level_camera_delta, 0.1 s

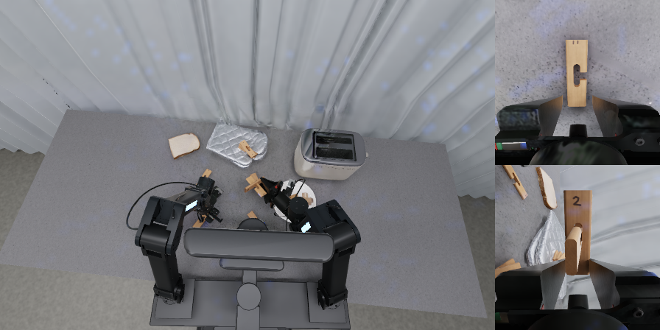R 66 892 309, -64 16 75, 10 -95 28, 27. L -162 1031 220, -1 100 0, -80 -1 60, 41. Camera 1054, 1 92 39, 100 -1 0

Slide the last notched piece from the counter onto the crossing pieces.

R500500500500500500488 L501510501500500499501
